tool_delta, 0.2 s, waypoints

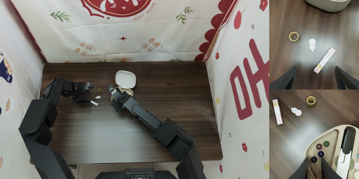R -89 1195 458, -40 83 39, 69 0 72, 19. L -244 1196 486, 50 86 10, 20 0 -98, 59. Camera 1254, 1 91 40, 100 -1 0

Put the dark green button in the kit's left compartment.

R509508481500503500501 L500500500500500500499
